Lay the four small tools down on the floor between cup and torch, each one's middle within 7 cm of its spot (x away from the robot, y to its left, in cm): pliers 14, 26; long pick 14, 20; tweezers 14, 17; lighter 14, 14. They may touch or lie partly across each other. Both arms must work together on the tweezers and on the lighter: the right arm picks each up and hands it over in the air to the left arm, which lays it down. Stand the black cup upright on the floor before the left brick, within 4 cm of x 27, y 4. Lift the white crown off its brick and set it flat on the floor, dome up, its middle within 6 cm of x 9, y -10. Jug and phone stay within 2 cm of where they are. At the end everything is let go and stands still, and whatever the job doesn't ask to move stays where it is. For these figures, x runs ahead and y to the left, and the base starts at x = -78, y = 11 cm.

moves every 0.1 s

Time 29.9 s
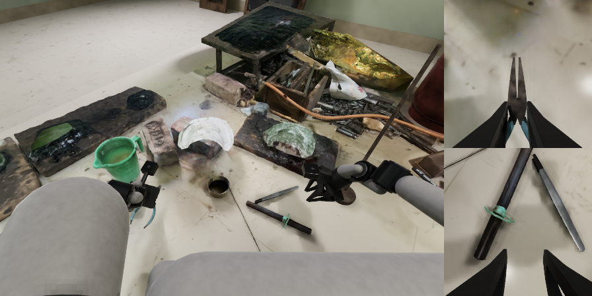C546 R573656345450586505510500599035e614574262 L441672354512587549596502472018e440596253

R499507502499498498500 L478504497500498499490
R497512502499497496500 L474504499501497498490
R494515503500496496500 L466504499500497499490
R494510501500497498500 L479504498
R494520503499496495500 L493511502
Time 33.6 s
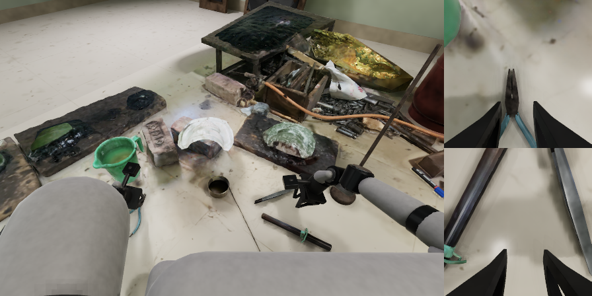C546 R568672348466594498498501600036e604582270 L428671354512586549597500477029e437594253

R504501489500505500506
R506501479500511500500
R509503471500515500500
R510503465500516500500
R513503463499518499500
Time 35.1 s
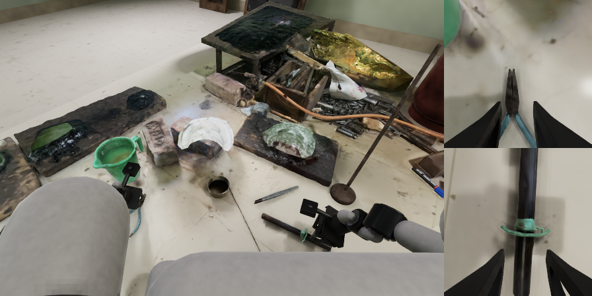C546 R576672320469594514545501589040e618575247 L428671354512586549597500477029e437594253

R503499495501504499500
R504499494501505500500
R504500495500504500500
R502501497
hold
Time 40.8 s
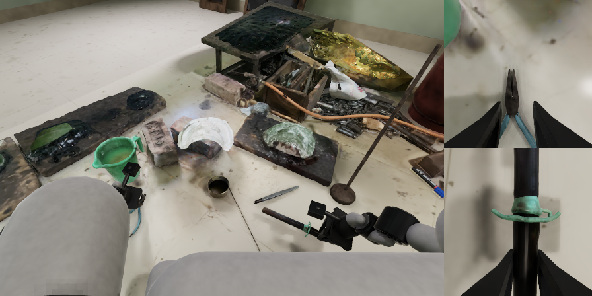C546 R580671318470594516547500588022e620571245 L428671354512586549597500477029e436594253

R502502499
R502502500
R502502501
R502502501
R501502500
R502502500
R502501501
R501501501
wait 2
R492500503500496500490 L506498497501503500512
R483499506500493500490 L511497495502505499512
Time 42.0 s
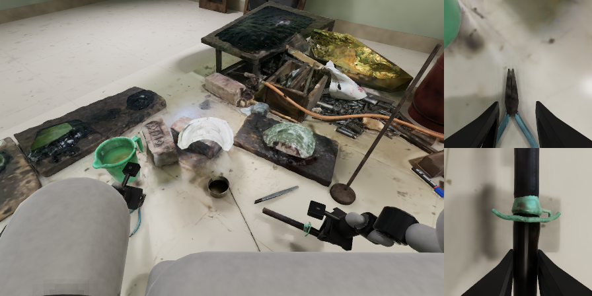C546 R579671319470594516545499589022e619572246 L429671353512586550597501475037e436594252

R470497510500490500490 L519496491503508498507
R463496511500488501490 L522496488503509497500
R467495511500489501490 L521497488502509496500
R469495513500488501490 L520496488502509497500
R467496513500487500490 L523494488503510497500
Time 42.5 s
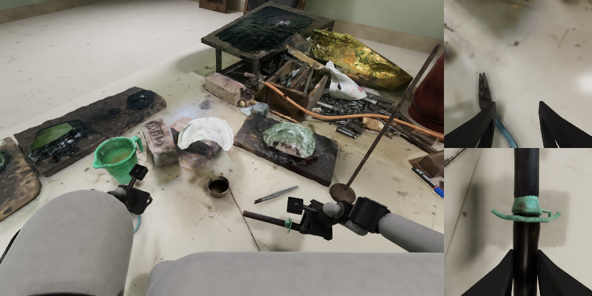C546 R565670324468594509527500596022e614578252 L438667349522582552592500461040e433593245

R463495513501487501490 L525494487503510496500
R462493514501487501490 L524496486503510496500
R463494513500486501490 L524495486503511497500
R462494513500487501490 L525495487503511497500
R462493513501487501490 L524494487503511497500
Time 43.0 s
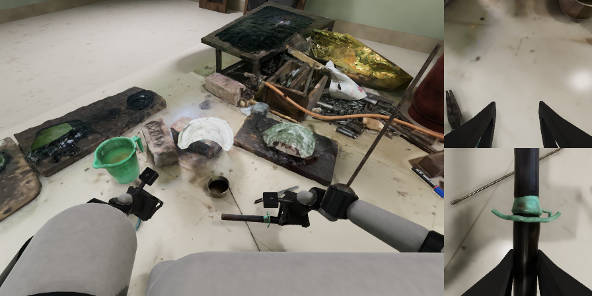C546 R550668329467594502509501600022e608582260 L449663345534578552585499447040e431591238

R461494512501486501490 L524494486502511497500
R462494512501486501490 L523494487502510497500
R462494512500486501490 L524494487503510497500
R461494512500485501490 L525494486503511497500
R462493512501486501490 L524495486503511497500
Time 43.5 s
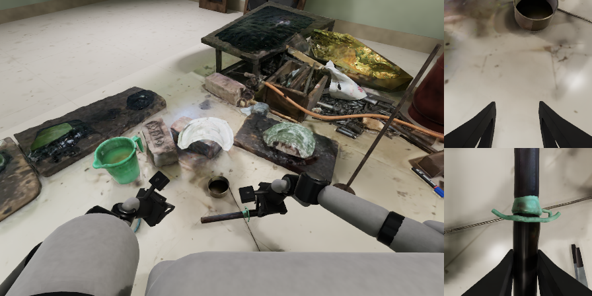C546 R531666336467594494484500599022e598585271 L462658339548572550573498431040e428589234

R461493511501486501490 L523495487503511497500
R461494511500485501490 L523494487503511497500
R462494510500486501490 L523494487503511497500
R466494509501488500490 L520496488502509498500
R471495507501489500490 L516498489501508499500
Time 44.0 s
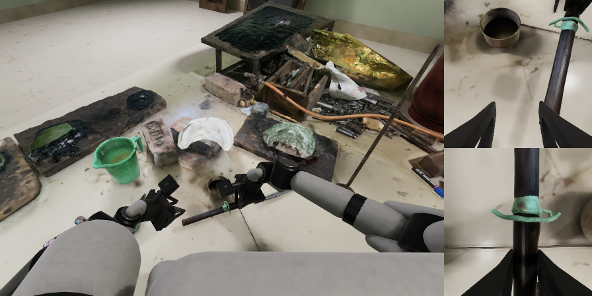C546 R515663341468594488465500594022e587586281 L471654334559567545561500421040e427587231

R477496505500490500490 L514498491501507499500
R482497504500492500490 L512499492501506499500
R485498502500494500490 L512500492501505499500
R488499499500495500490 L509502493500503499500
R490499499500495500490 L508502493500503499500
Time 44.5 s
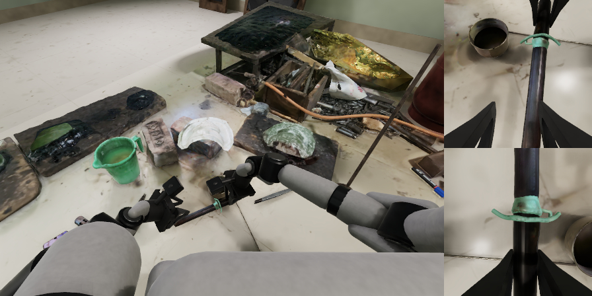C546 R509662344469594485457500590022e580585285 L475653333562565543556502417040e426586231

R491499500500495500490 L508502494500503499500
R491499501500495500490 L508501494500504499500
R491499501500495500490 L508501494500504499500e496497502
R491499501500495499490 L507501494500504499500
R493499500501496499490 L506501496
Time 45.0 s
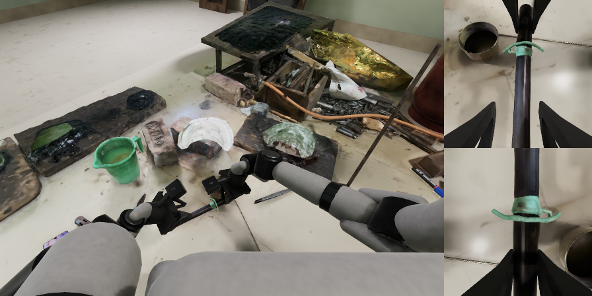C546 R506662344470594483453500588022e577585287 L478653331564565541552502415040e425585231

R495498500 L503501498
R497500498 L503501498
R498500498 L503501498
R497500498 L503501498
R497500498 L503501499
R498500499 L503501499
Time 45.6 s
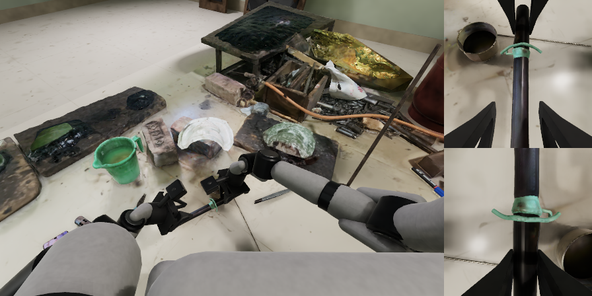C546 R505662344470594484452500588022e577585287 L478653330565565540552502414040e425585231

hold
hold
B501495502
B501490504
B501485505
B500482505
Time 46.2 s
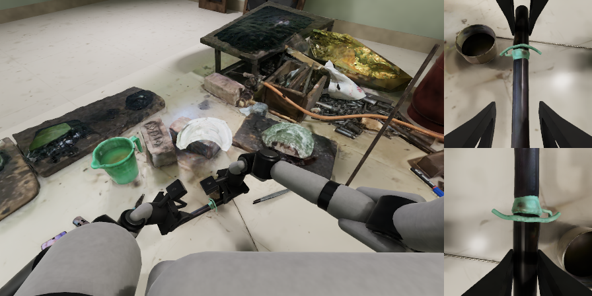C546 R505662344470594484451500587022e577584288 L479653330565564540552502414040e426585231

B500481505
B500481506
B500481507
B500481507
B500481506
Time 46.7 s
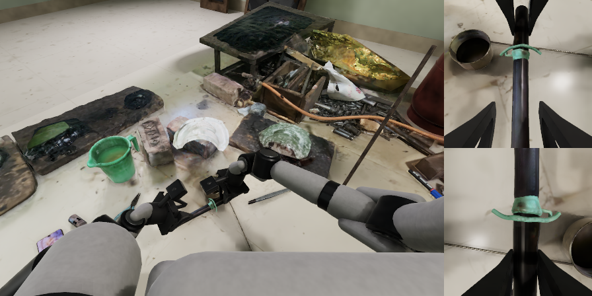C545 R502662347470594483450500587022e575585291 L476653333565564541552502415040e424586233

B500481506
B500481506
B500481506
B501480506
B501480506
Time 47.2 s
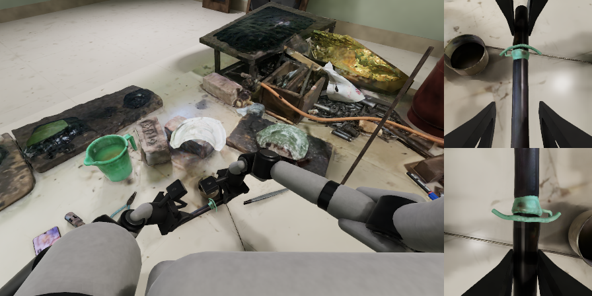C546 R500662347470594483450500587022e572585290 L474653332565564541552501415040e422586233

B501480506
B500480506
B500481506
B500481506
B500481507
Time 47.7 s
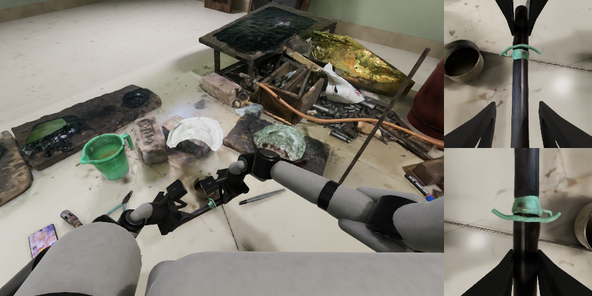C546 R504667343470594483450500587022e577590287 L478658329565564541552501415040e426590229

B500481507
B500481506
B500481506
B500481506
B500481506
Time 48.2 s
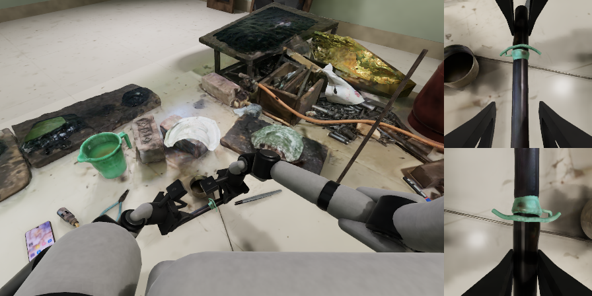C546 R502663347470594483451500587022e574586290 L476654333565564540552501414040e423586234

B500480506
B500480506
B500480506
B500481506
B500481506
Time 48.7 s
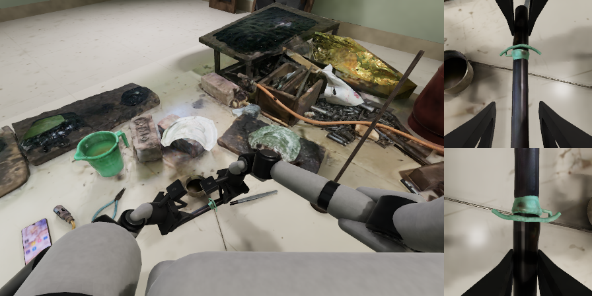C546 R501663346470594483451500587022e574585290 L475654332565564540552501414040e422586233

B500481506
B500481507
B500480507
B500481506
B500481506
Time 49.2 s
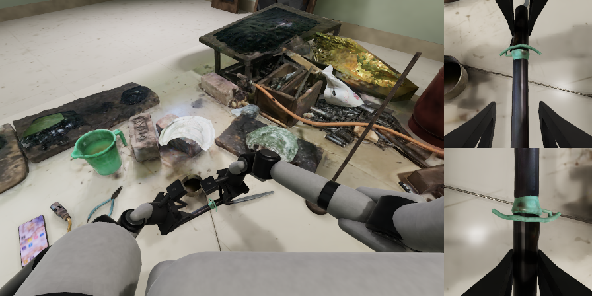C546 R503662348471594483449500586022e577585293 L478653334564564541553501415040e426585234

B500481506
B500481506
B500480506
B500480506
B500480506
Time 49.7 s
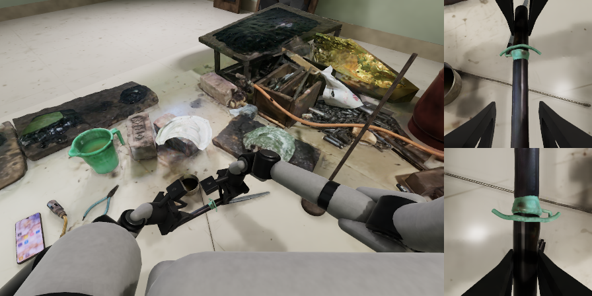C546 R501666342470594483450500587022e574589285 L475657327565564541552501415040e423589228

B501481507
B501481507
B500481506
B500481506
B500481506
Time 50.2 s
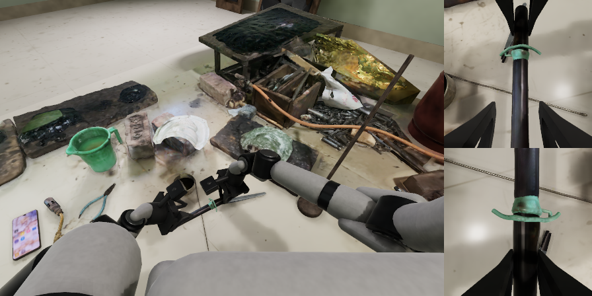C547 R504664343470594483451500587022e576587287 L478655329565564540552501414040e425587230

B500481506
B500481506
B500480506
B500480506
B500480506
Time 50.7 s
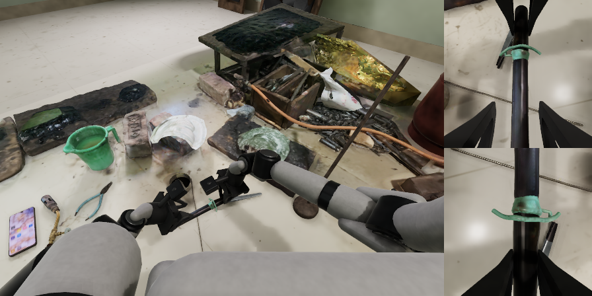C545 R500662349470594484452500588022e571584291 L474653335566564539550501413040e419585237

B500481506
B500481506
B500481507
B500481507
B500480506
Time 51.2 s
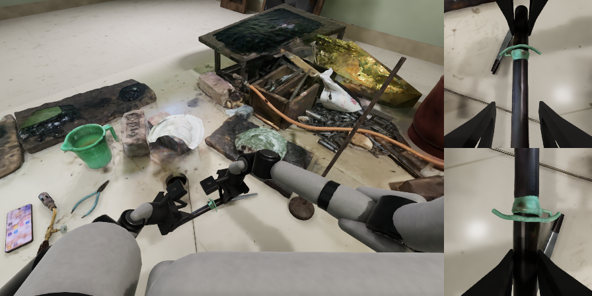C546 R505662347470594483450500587022e578585291 L479653333565564541552501415040e427586233

B500485504
B500490502
B500495501
hold
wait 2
L504507502
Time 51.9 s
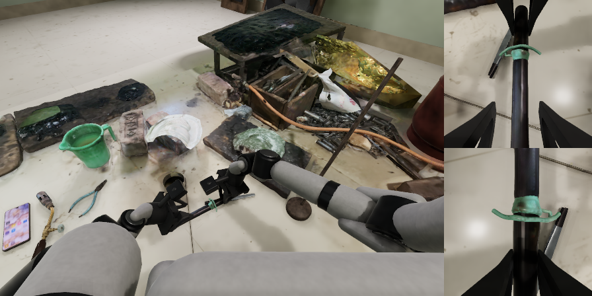C546 R498661348470594484451500587022e570584291 L472652334565564540551501414040e419584235

L509513505
L508516507500499501500
L505513508
L504510507
L502509506
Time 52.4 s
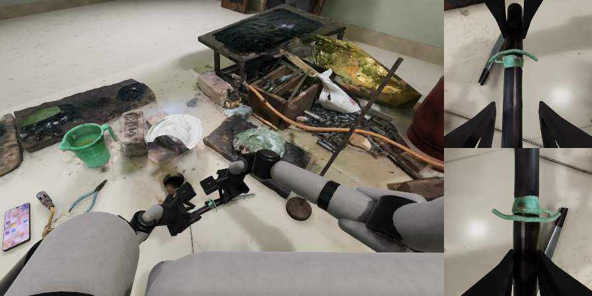C546 R498661348470594484451500587022e570584291 L478658335566564538550500413040e422588238

L501509505
L500506504
L498506504
L498508503
L499510502
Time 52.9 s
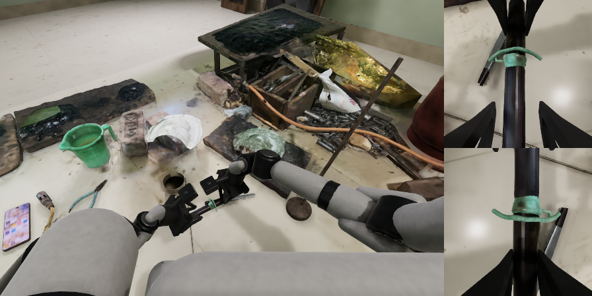C546 R498661348470594484451500587022e570584291 L478660336566564539550500414040e424590239

L499508502
L498505502500499501460
L498502502501499501460
L498502501500499501474
L498503501500499501481
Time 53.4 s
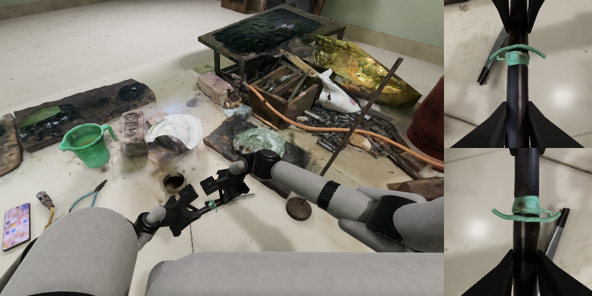C546 R498661347471594483451500587022e570584291 L478661336566564539551500414020e424590239

L498503501500499501481
L499502501500499501481
L499502501
L498503500
L498502501
L499502500
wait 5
R500501499500500500520
R500501499500500500520
